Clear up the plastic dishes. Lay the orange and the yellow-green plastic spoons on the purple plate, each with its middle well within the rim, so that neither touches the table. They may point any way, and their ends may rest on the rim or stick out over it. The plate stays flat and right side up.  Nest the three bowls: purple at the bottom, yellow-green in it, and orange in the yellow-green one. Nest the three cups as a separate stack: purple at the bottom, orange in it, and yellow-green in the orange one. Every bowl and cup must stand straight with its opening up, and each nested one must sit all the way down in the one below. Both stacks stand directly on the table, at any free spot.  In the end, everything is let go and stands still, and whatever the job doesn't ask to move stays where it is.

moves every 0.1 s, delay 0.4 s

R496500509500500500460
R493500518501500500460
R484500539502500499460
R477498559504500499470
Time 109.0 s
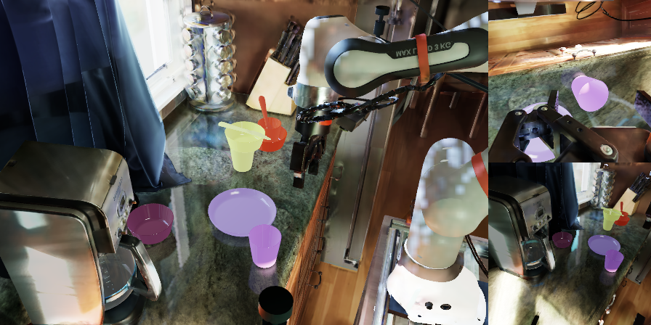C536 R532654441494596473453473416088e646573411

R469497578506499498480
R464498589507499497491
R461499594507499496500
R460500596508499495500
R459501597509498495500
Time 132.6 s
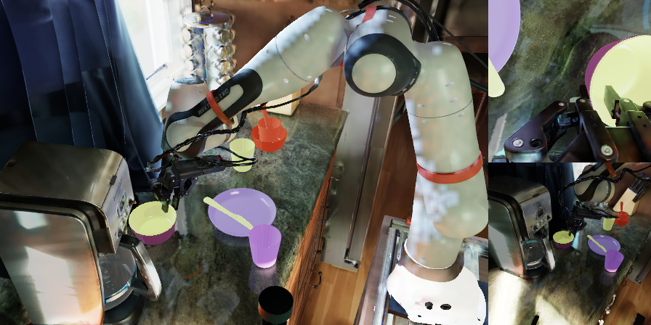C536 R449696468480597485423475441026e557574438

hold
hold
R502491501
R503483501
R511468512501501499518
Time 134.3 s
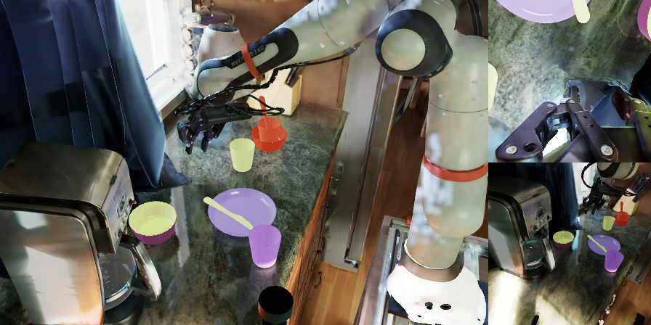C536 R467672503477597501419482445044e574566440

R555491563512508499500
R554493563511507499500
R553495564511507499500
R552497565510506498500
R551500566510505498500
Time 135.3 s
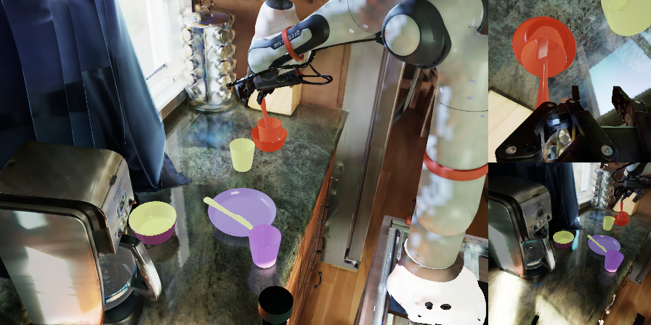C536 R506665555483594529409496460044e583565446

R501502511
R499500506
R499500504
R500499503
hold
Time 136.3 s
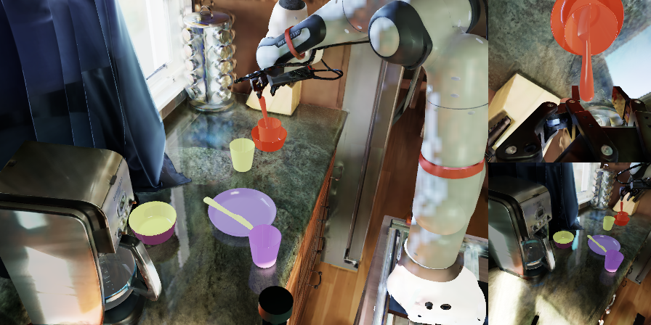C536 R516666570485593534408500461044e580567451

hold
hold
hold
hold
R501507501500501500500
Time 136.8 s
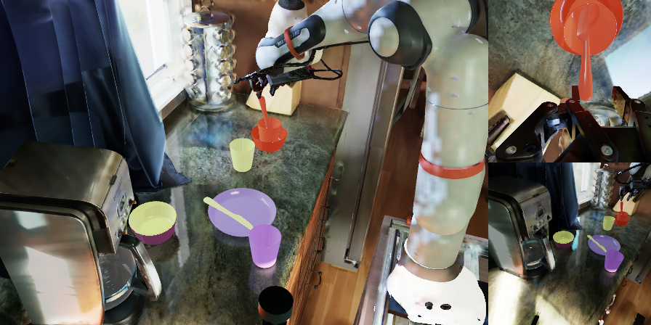C536 R515666570485593534408500461044e579567451

R501514504500502500500
R500526508500504500500
R499536512500505500500
R499538513500504499500
R498536514500503499500
R498525512
R497515511
R497506508
R497501506
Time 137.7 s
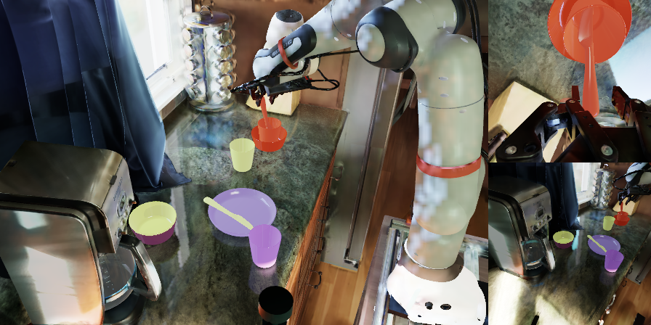C536 R515676572487593535407500464044e575570454

R498499504
R498499503
R498500503
R498500502
R499500502499500501460
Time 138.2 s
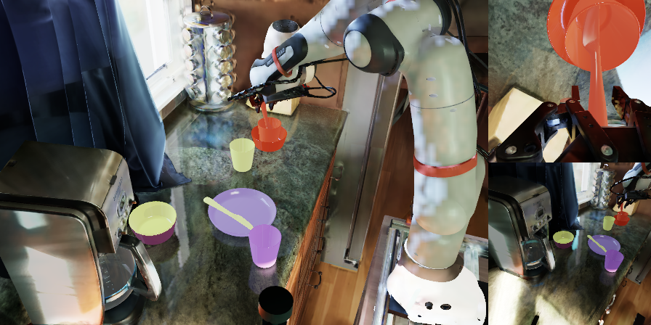C536 R515681574488593536406501466044e571573457

R499501502499500500460
R500501501499500500460
R500501500500500500470
R500501499499500500480
R500501498499500500480
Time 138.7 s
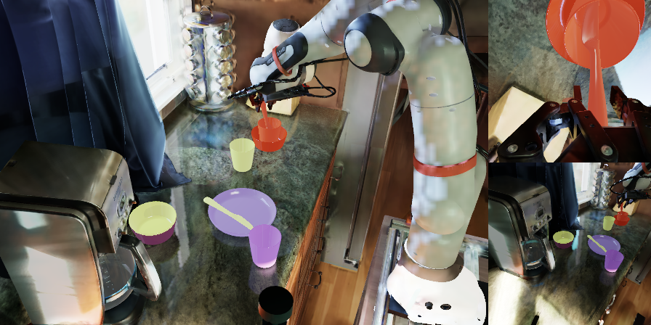C536 R514681575487593535406500466035e571573457

R500501498499500500480
hold
hold
hold
hold
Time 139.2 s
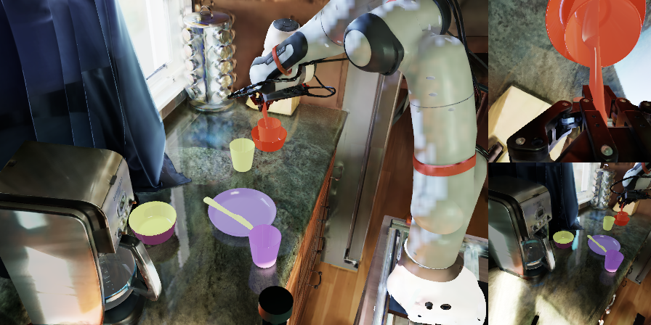C536 R514681576487593535406500465020e571573458

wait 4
R501490499
R501480499
R501456500
R501433500
R502412493498497498490
R502401486496495497490
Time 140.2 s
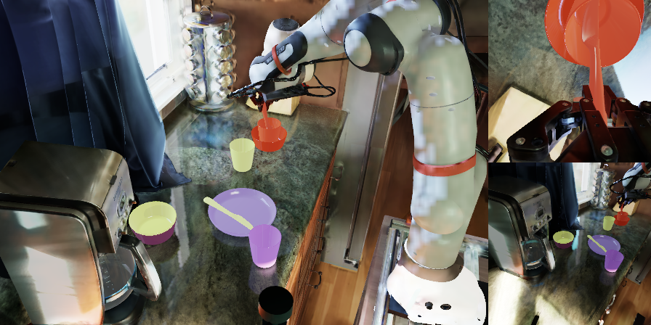C536 R514681575487593534406500465020e571573457

R497406467493492496490
R492416453492490495490
R485444435491488493490
R480467423490486492490
R478494417489485490490
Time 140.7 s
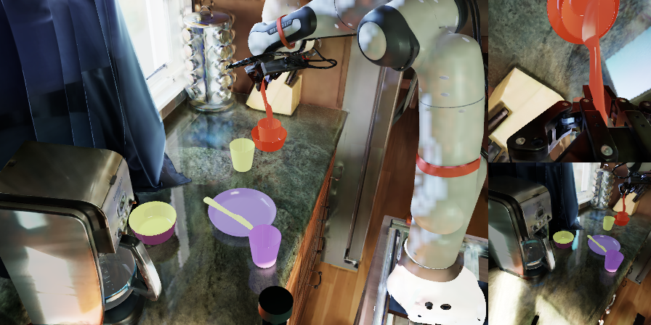C536 R512658574487595529408499462020e577569453

R478511417489484489490
R481526420489484488490
R484535422490484488490
R486543426490484488490
R486547429491484488490
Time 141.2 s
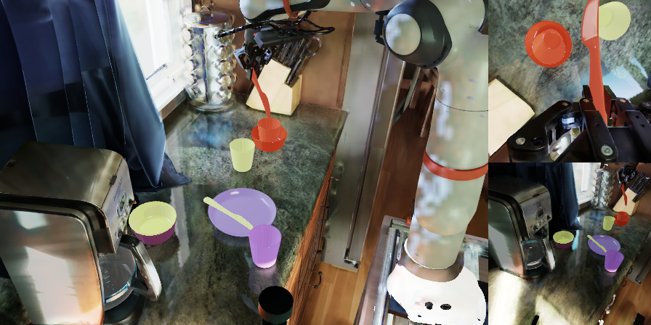C536 R503641547490599511416497446020e583564446

R486554433491485487490
R485558436492486488490
R484564441492487488490
R484568445493488489490
R488567456495490491490
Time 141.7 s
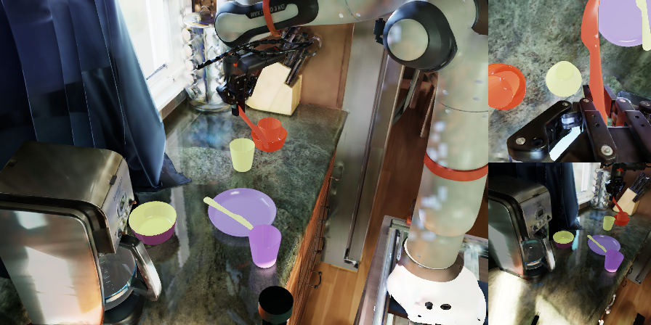C536 R495653519503600494428498431020e581564443

R490564466497492493490
R493550481499495496490
R494538493501497499490
R496521501
R496509505503500502490
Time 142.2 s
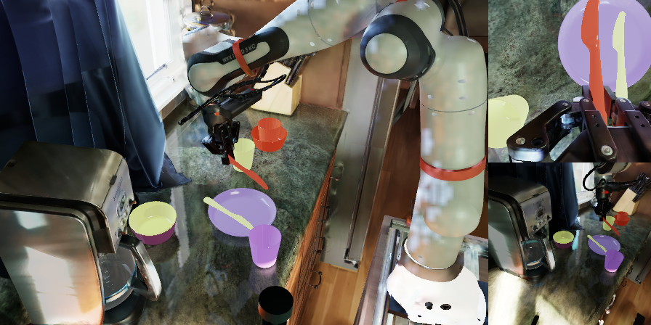C536 R488677494521596484442499419020e569569443

R496502506503501503490
R495500506503501503490
R496500506504501503490
R496500506504501503490
R498500505503501502490
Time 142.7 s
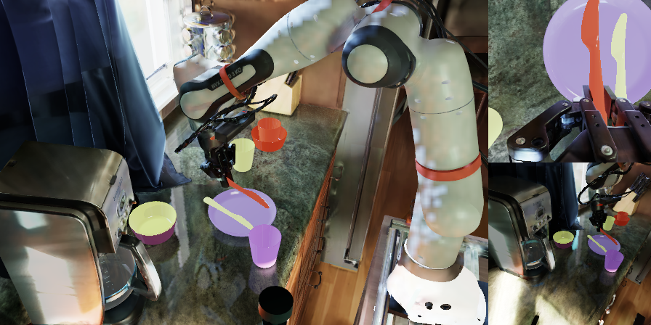C536 R487691487528594481447499415020e561573445

R501500503
R502500501
R503500500
R503499499
R503499499
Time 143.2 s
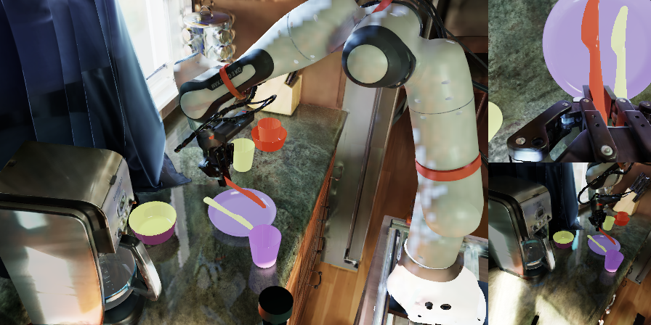C536 R486691489526595482447499415020e561573445

R502498499
R502498500
R501498500
hold
hold
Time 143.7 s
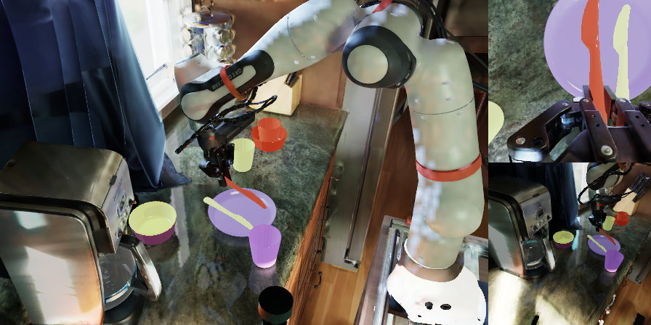C536 R486691489525595483446499416020e561573444

hold
hold
hold
hold
R499508498
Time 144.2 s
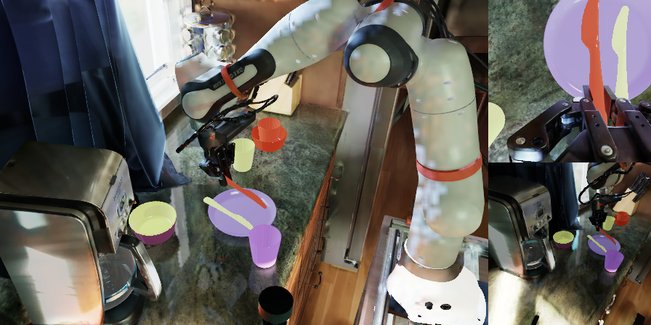C536 R486691489525595483446500416020e562573444

R499515496500501500490
R499524496
R498530497499502499490
R497528499
R496524500
R494517500
R494510499
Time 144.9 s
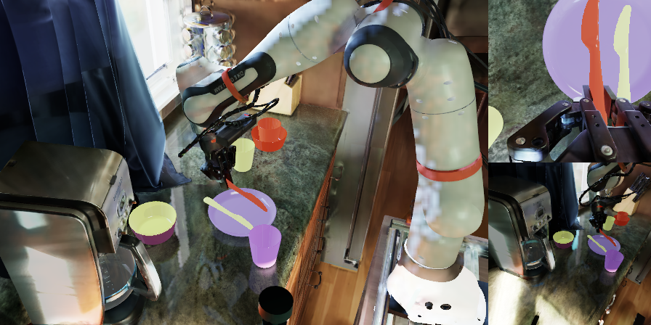C536 R487693488525595484446500416020e562573444

R493507499498501501514
R493505499498501501514
R493505499498501501514
R494505499498501501506
R494505499
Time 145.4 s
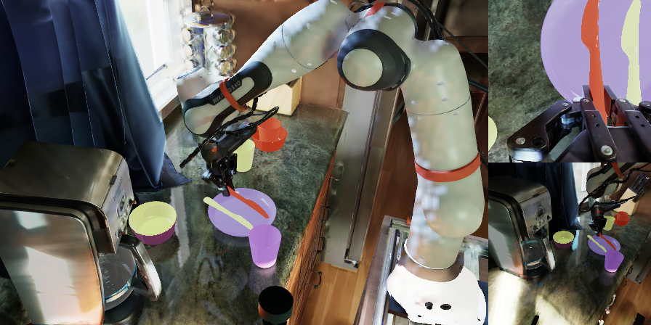C536 R488699488527595484445501416020e559575444

R495504499
R495503501
R496501502
R497500502
R499499502
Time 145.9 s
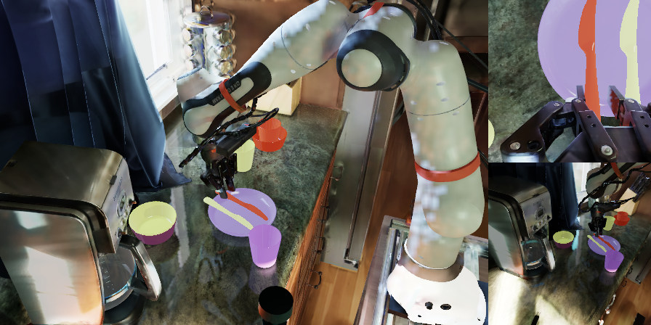C536 R487700488526595483444501417034e559575445

hold
R502499500
R502499499
R502499498
R502499498
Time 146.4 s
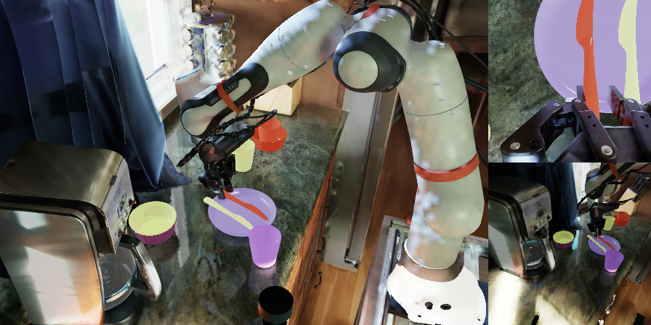C536 R486701488525595483444500417034e558576445

R502499499
R502499499
R502499499
R502499499
R502499499
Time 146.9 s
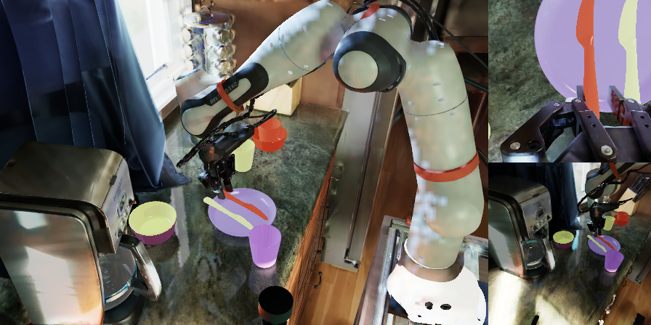C536 R486701488525595483444500417034e558576445

R502499499
R502499499
R502499499
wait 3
R499489501
R498479502
R502463517501500502500
R508451532502500503500
R520448554502500506500
R530450569503500507500
R538460579504499508500
R542468582504499508500
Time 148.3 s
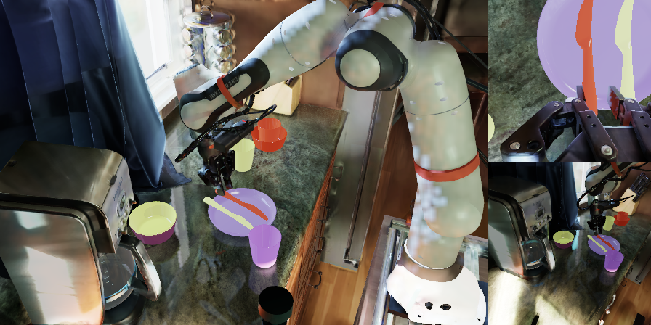C536 R486696489525595482444499417034e559575446

R542477581504499509500
R540483581504499510500
R537488582505499511500
R534492584505499512500
R533496585505499511500
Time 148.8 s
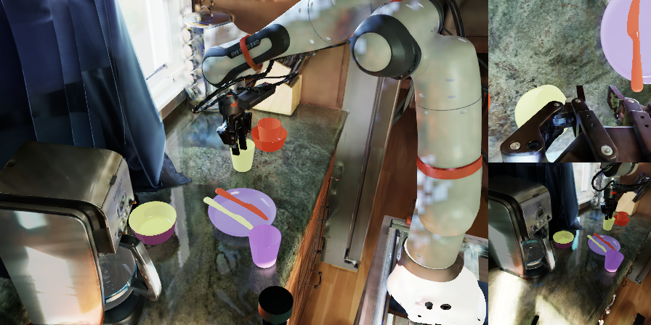C536 R497680515515597483444494417034e569571449

R532500588505499510500
R527506584505499508500
R523510580505499506500
R514512564504499504500
R506511550504499502500
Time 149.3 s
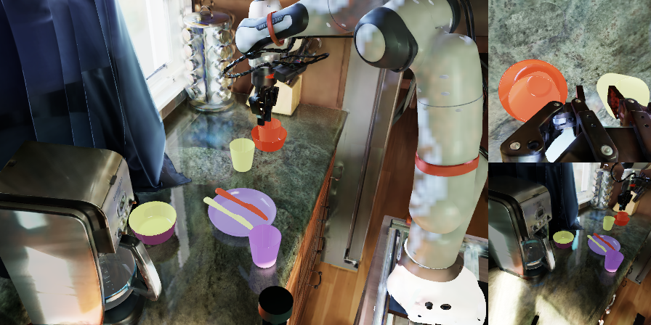C536 R515674544501599485445488417034e574571456

R499509533503499501500
R495506521
R494503513
R495502510
R496502509
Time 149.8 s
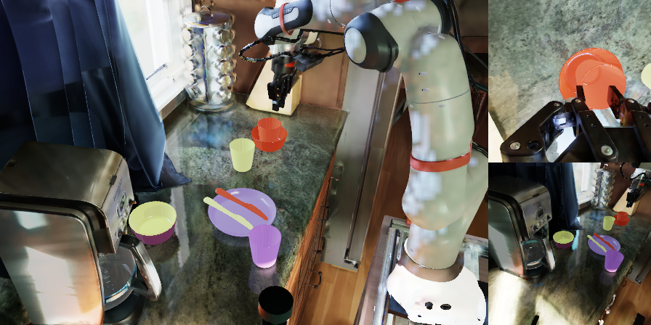C536 R526675566494599488446486417034e574576466

R497502507
R498503505
R499502504
R500501502
hold
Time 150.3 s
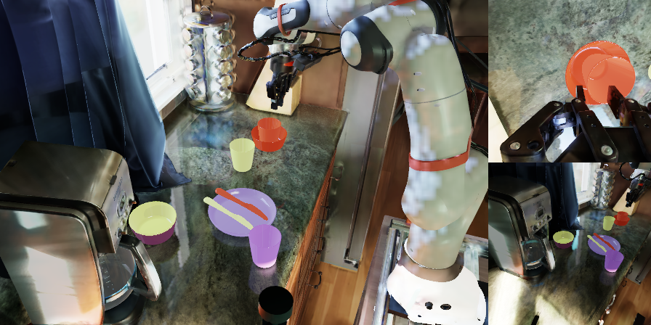C536 R525676569493599489447487416034e572578468

hold
hold
hold
R499509497
R498518494
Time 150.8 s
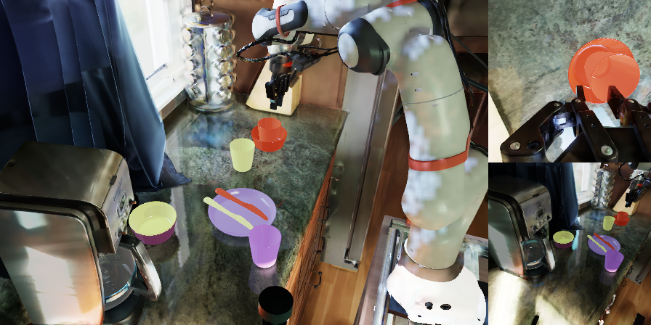C536 R525677570494599489447488416034e571579469

R498529494
R498538493
R499534494
R500527494
R500515495
R500507496
R499502496
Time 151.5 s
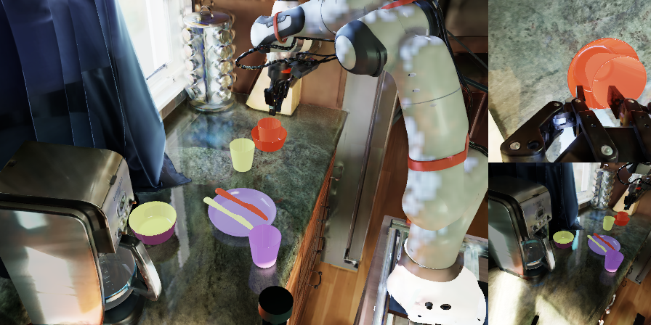C536 R524682569494599489447488416034e570580469

R499502496
R500502496
R500502495
R500502495500500501466
R500501495500500501466
R500499496500500501470
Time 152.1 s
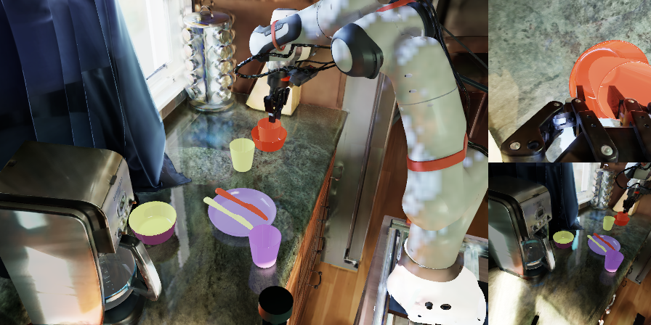C536 R524688569495599489447488416034e569582470

R500497497500500501480
R501496497500500500491
R501497498
R502498500
R502500501
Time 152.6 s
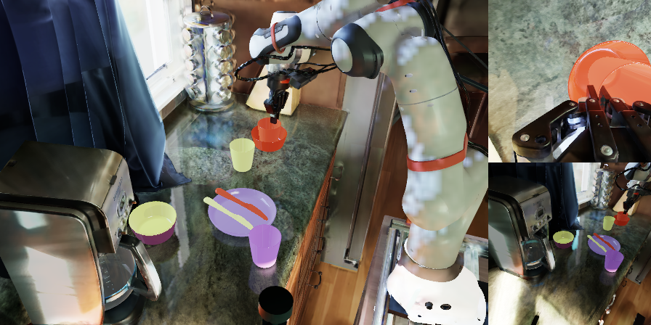C536 R523690568494599490447488416006e569582470

R501501501
hold
hold
hold
R501501502
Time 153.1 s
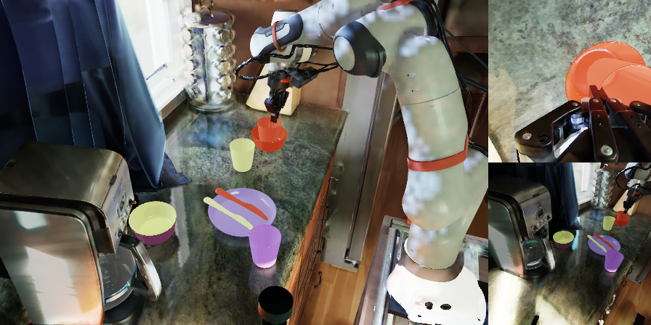C536 R523689568493599490447488416003e570581469

R502501502
R501501502
R501501501
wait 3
R500491501
R499482501
R499461498
R499441493
R499428474
R499422456
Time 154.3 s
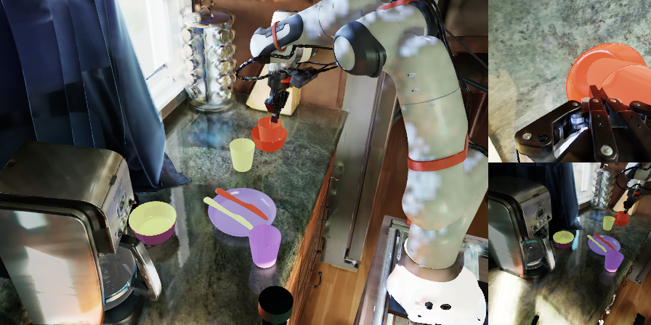C536 R524689568494599490447488416003e570581469

R498433435
R497446418
R499463405
R500474398497501500497
R502483395497501500497
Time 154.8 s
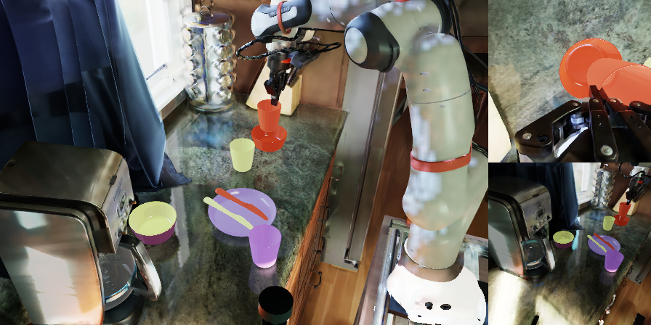C536 R523669565494599492448490415003e575574463

R503488395
R504493397
R503497400
R503500402
R502503404501502503497
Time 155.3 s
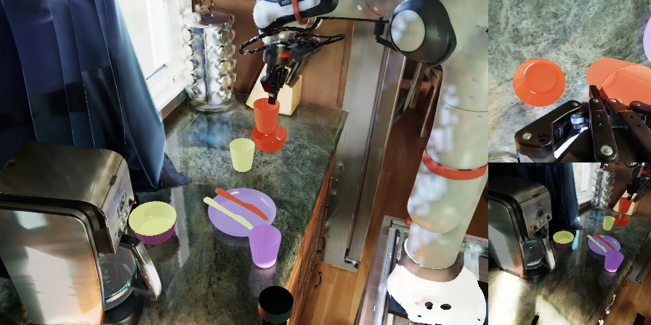C536 R519656535496599490448489416003e589563444

R502505405501502503497
R502507406501502503497
R502509407
R501510408500502503497
R500512408499502503497
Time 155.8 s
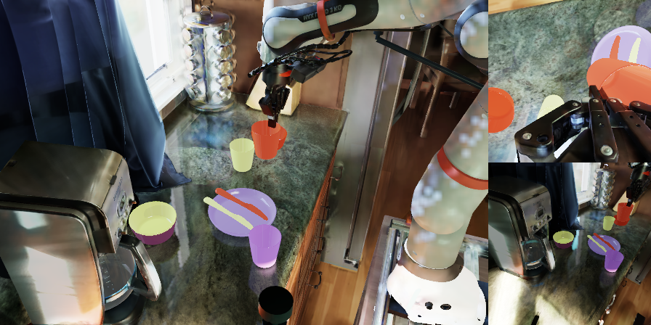C536 R517654500496599489448489416003e606560428

R498513408498502504497
R498513416498502504497
R499513425498502504497
R500510444497502503497
R500508459497503503497
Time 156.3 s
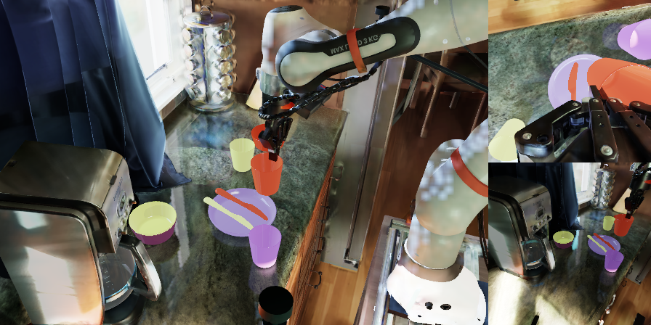C536 R516657470497600492448492415003e620562417

R499504475496503503497
R498502485496502503497
R498500489496502503497
R498499490496502503497
R498499490496502503497
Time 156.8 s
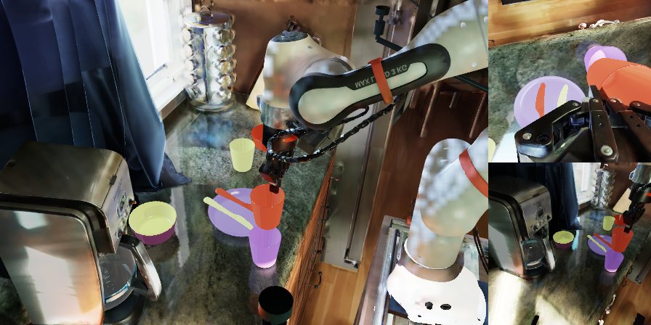C536 R516662445497600493448493415003e628565412

R498498490496502502497
R499498492497501502497
R499499495
R500499497
hold
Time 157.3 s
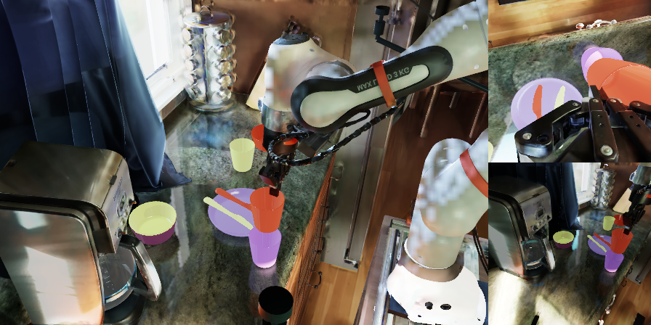C536 R515663444495600492447491415003e629565412

hold
hold
hold
R500510502
R500520503
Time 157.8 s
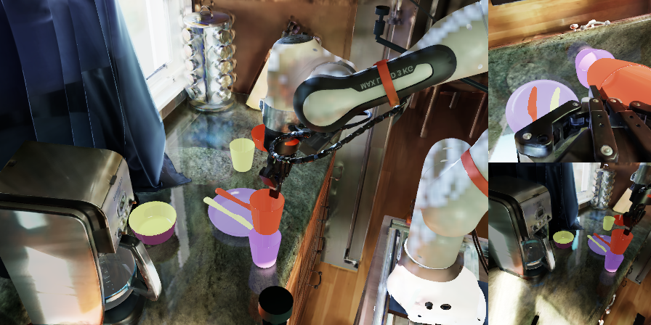C536 R515662442494599490447488416003e630565412

R500538502
R500552501499500499497
R499556501
R499554501
R497540501499497499497
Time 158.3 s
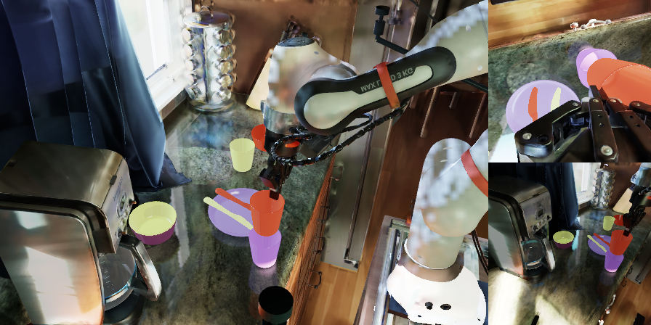C536 R515664442493599491447488416003e631565412

R496528500499497499497
R496516500499497499497
R496509500499497499497
R497505500499496499497
R497504501499496500497
